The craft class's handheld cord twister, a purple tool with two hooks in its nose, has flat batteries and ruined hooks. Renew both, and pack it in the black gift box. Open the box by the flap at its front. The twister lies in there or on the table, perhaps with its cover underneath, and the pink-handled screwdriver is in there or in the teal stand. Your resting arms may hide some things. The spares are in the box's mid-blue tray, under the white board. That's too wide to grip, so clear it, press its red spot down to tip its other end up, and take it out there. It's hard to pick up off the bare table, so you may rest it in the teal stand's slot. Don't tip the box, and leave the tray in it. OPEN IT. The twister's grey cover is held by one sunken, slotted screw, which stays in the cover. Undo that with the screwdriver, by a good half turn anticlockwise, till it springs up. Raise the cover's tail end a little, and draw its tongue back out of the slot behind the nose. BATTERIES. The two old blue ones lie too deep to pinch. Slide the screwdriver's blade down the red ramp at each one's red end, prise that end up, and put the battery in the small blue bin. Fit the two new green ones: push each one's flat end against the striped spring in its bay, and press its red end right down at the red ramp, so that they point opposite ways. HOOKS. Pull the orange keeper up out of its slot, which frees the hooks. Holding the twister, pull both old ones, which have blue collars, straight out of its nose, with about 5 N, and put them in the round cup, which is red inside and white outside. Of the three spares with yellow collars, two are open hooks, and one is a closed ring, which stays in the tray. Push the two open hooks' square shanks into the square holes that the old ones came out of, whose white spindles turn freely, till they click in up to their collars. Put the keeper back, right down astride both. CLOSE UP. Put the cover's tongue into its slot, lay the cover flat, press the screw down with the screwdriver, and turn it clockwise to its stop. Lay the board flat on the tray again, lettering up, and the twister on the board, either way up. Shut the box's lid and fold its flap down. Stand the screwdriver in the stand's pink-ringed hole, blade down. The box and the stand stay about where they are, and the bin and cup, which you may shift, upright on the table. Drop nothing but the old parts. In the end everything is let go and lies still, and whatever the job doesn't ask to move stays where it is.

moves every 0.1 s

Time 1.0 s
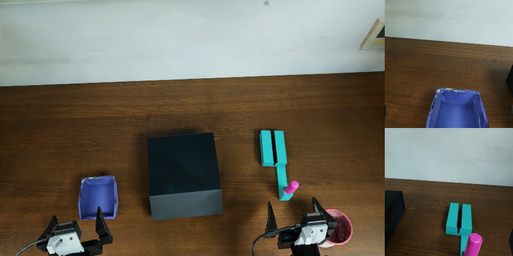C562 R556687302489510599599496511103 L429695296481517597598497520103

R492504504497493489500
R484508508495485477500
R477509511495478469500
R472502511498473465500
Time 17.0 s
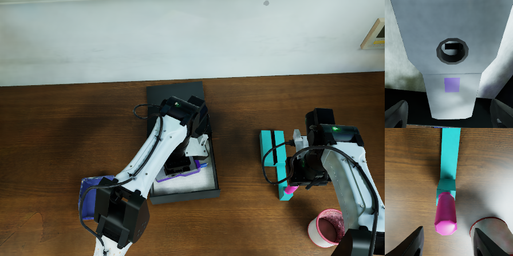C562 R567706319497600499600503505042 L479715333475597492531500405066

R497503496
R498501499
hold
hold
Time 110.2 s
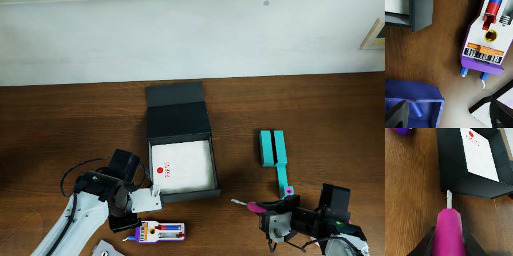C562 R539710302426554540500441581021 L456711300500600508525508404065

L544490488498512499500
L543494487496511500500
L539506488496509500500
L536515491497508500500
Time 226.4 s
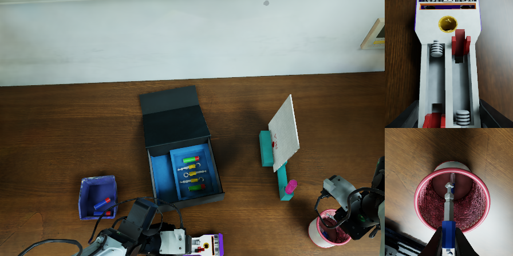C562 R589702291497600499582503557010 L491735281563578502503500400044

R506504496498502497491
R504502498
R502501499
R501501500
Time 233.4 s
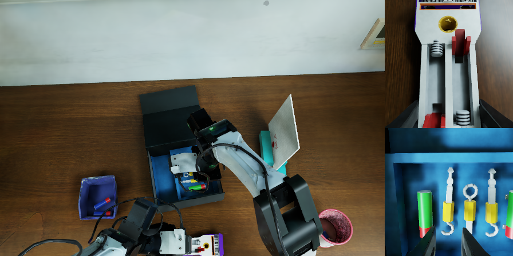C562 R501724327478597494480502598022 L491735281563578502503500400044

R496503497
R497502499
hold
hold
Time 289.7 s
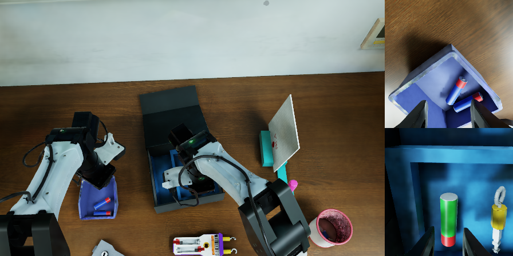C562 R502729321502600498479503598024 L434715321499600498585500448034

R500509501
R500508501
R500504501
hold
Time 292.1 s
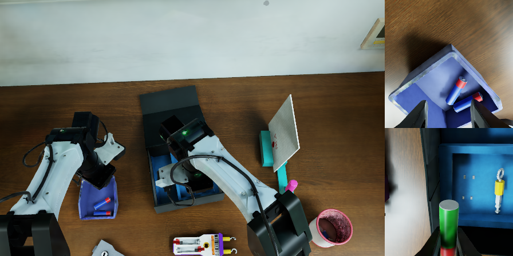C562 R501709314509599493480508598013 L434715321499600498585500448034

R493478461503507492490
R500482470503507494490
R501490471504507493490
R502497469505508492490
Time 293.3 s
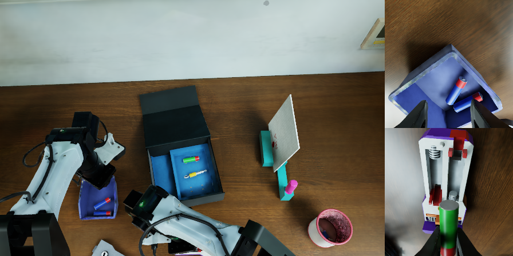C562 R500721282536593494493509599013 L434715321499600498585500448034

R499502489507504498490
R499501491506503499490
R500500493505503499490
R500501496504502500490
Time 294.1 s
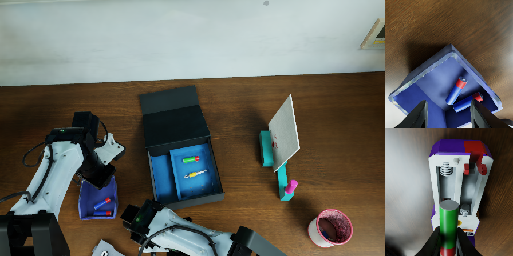C562 R499725279537593497497504600013 L434715321499600498585500448034

R501503500
R502501500
hold
hold
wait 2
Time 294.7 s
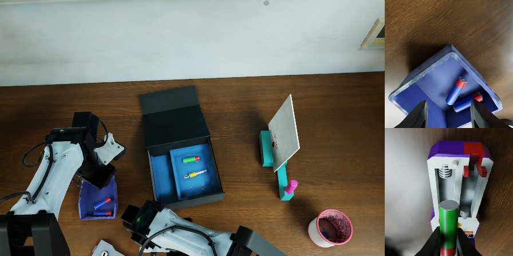C562 R499726279537593498497503600013 L434715321499600498585500448034

hold
hold
hold
hold
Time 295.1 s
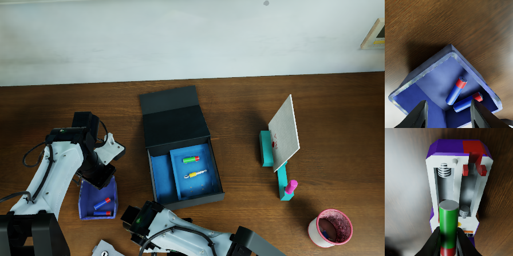C562 R499726279538593499497502600013 L434715321499600498585500448034

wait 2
R498502499
R497505498500501500490
R497506497
R498506497
R499504498
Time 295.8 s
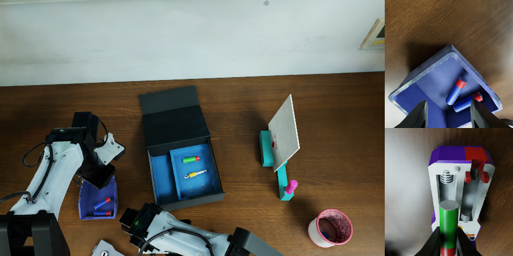C562 R499727278538593499497502600013 L434715321499600498585500448034

R500503499
R500503499
R500503499
R500503499
R500502499
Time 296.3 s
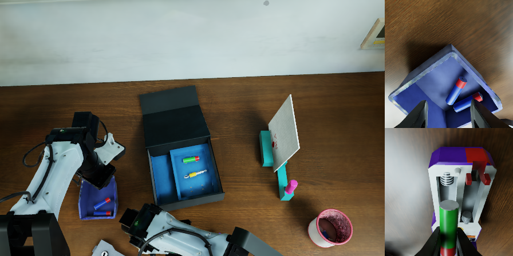C562 R499727278538592499498502600013 L434715321499600498585500448034

hold
hold
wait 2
R500503500
R500506500
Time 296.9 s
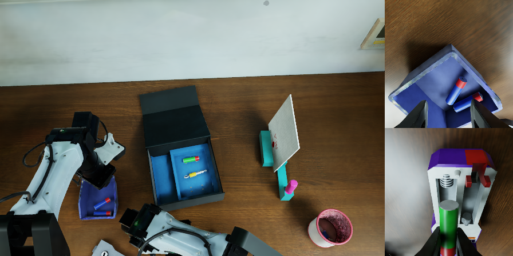C562 R498728278538593499498502600013 L434715321499600498585500448034

R501508500
R501509500
R501506500
R501503500
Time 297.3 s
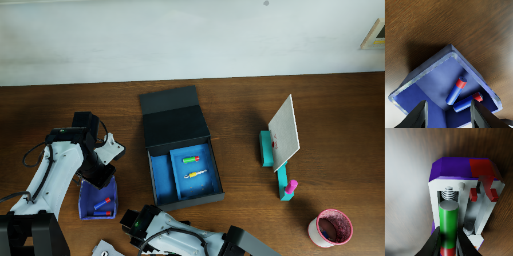C562 R498730278538592499498502600013 L434715321499600498585500448034

hold
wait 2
R498501500501501501490
R495502500
R493502500500500502490
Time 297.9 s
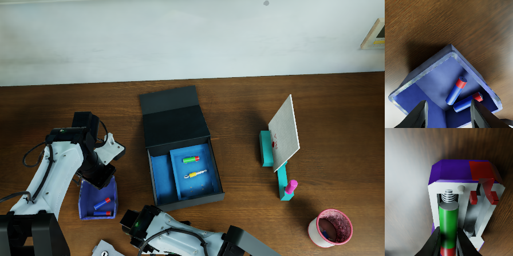C562 R498731278538593499498502600013 L434715321499600498585500448034

R493502500
R494500500
R494499500
R494499500
R494499500
R494499500
R494499500
R495499500
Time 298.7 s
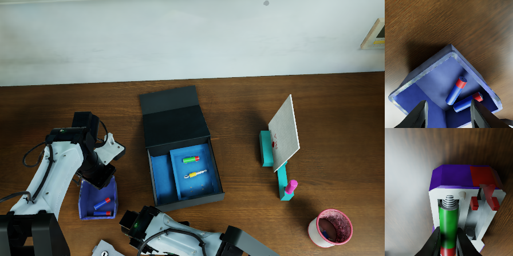C562 R497731278538593499498501600013 L434715321499600498585500448034

R496499500
R497499500
R497499501
R498499500
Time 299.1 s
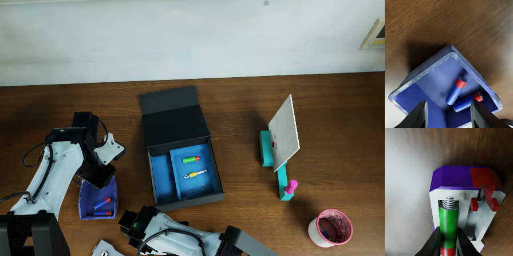C562 R497731278537593499498502600013 L434715321499600498585500448034

hold
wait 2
R500499500500500500514
R499499500500500500514
R500500501501500500511
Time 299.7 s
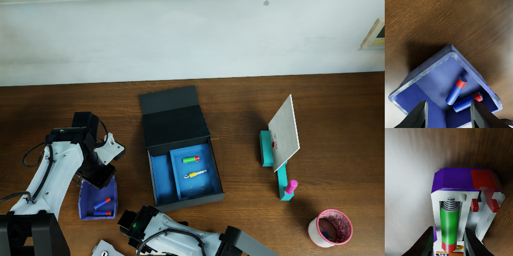C562 R496731278536593499498502600025 L434715321499600498585500448034

R501500501
R502500501
R503500501
R507498503500502499500
R512497505500503499500
R511497504
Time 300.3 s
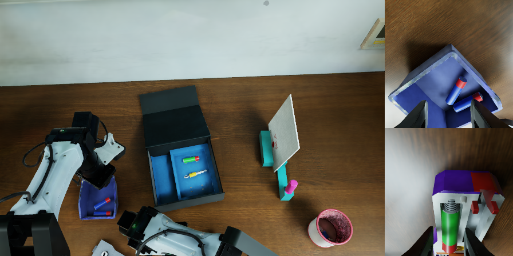C562 R496731278536593499498502600026 L434715321499600498585500448034

R513493503501502505500
R516489502500502511500
R514485500500500515500
R508483498499497517500
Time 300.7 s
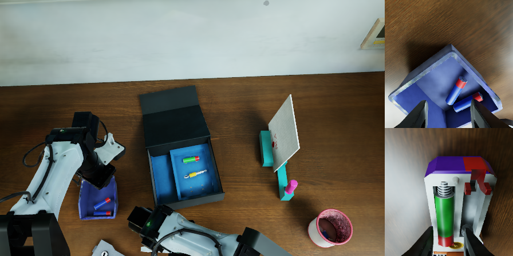C562 R497730279525597500500500600026 L434715321499600498585500448034

R504486496499496512500
R506491496498497506500
R508496498498499502500
R509497499
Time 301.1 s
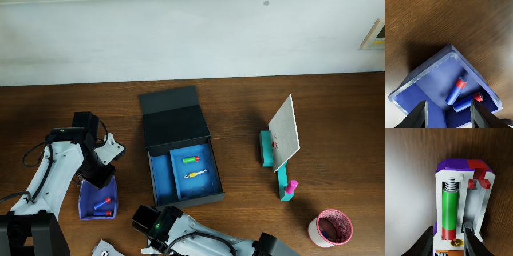C562 R497728278517598500496501600026 L434715321499600498585500448034

R508496500
R508496500
R506495500
R503496500
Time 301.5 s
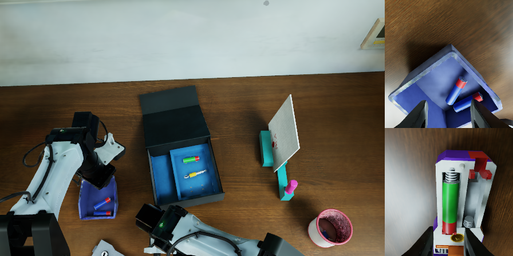C562 R498727278517599499497502600026 L434715321499600498585500448034

R501498500
hold
hold
hold
R500503501500502500483
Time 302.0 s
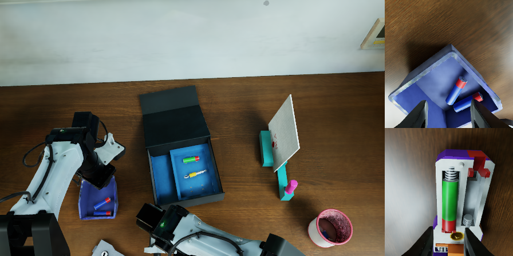C562 R498727278516599499497501600021 L434715321499600498585500448034

R500505502500503500483
R500509502500503500492
R499512501
R500513499
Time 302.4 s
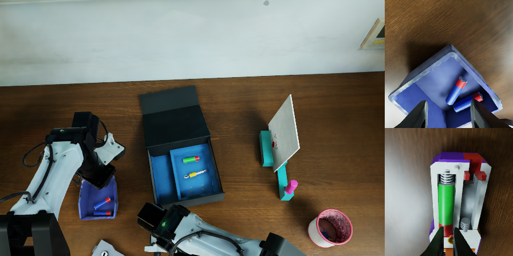C562 R498728279515599500497501600008 L434715321499600498585500448034

R501514498498502498500
R502515497498502497500
R503517497498502497500
R504519496497502496500
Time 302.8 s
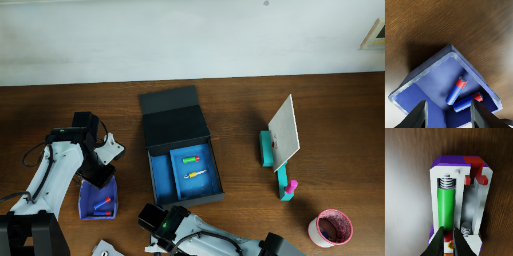C562 R498729279514599500497500600008 L434715321499600498585500448034

R504517497497502496500
R504516497497502495500
R504515498498501495500
R504514498498501496500
R504514498498502496500
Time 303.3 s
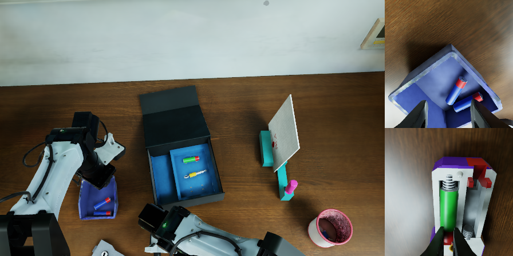C562 R498730278514599499498501600008 L434715321499600498585500448034

R504514498498501495500
R505512498499501496500
R504507499499501497500
R504507498499501497500
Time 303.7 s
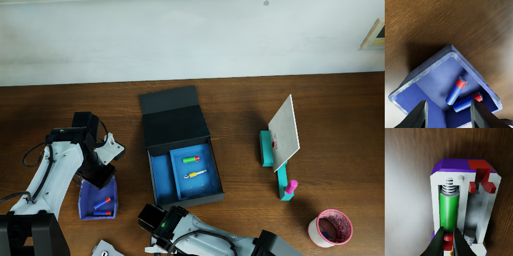C562 R498731278515599498498502600008 L434715321499600498585500448034

R504507498
R504507499
R504507499
R504507498
R504507498
R504507498
R504507499
R504507499
R498501502501501500500
R493495505502501502500
R493472507503502503500
R493449508504503504500
R492447519506516505519
R490451530509528507519
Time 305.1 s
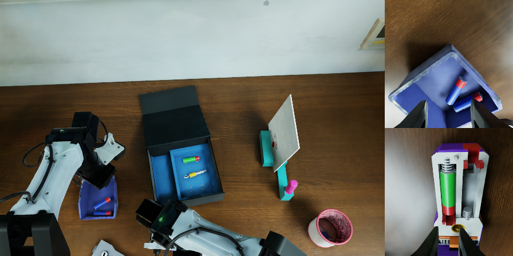C562 R499723280518598496506503600021 L434715321499600498585500448034

R493460537510539507509
R496465537509545506500
R495467537509548505500
R494470537509549505500
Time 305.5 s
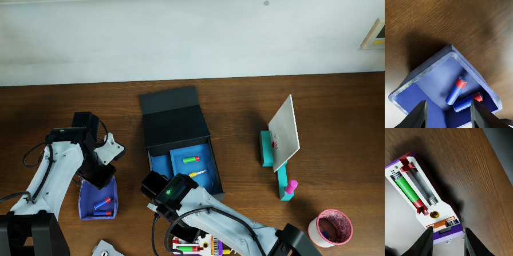C562 R499714292513599497548496587026 L434715321499600498585500448034

R494474536508550504500
R495474535507550504500
R495478536507551504500
R494482537507551505500
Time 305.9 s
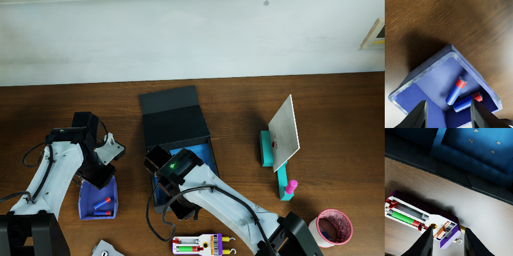C562 R498709304510599497584493553026 L434715321499600498585500448034

R494487537507551505500
R495489536507551505500
R495489536506551505500
R496488535506551505500
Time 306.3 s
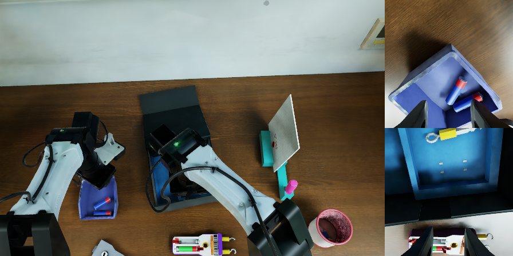C562 R498708316507600498600493505026 L434715321499600498585500448034

R496492536506552505500
R496497536506552505500
R496502536505552505500
R497506536505552505500
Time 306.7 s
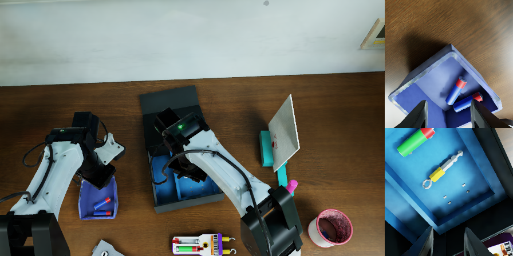C562 R498711327503600500589497455026 L434715321499600498585500448034

R497507536505552505500
R497507536505552505500
R496507538506552506500
R497508538505552506500
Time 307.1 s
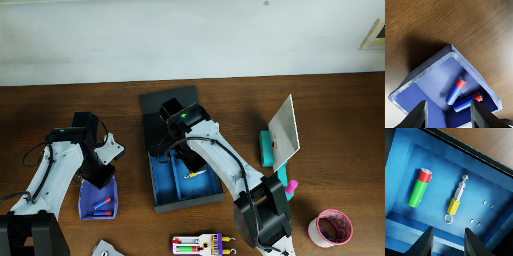C562 R499717338501600501556500417026 L434715321499600498585500448034

R496510532505544505500
R497512526504536504500
R496512516504523503500
R495510511504513503500
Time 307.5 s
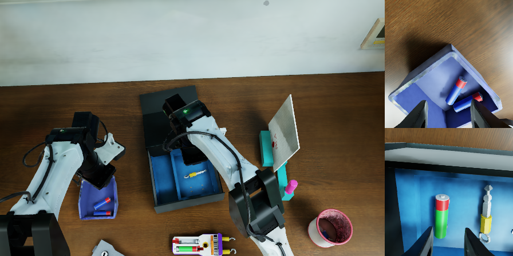C562 R499724345499600504526504403026 L434715321499600498585500448034

R497504505503507502500
R501501500501504500500
R500496502
R499493503
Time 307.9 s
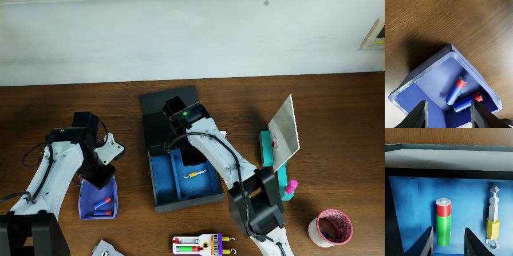C562 R499726344499600504522504402026 L434715321499600498585500448034

R499493503
R499493503
R499493503
R499493503
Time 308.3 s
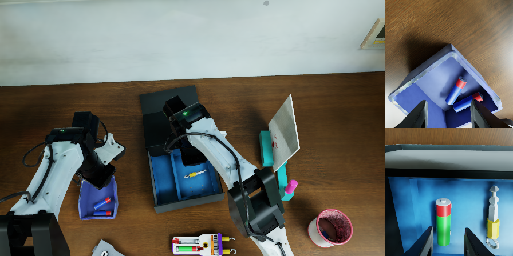C562 R499726344499600504521504402026 L434715321499600498585500448034

R499493503
R499493503
R499493503
R500493503
R499494503
R499496504
R499499505
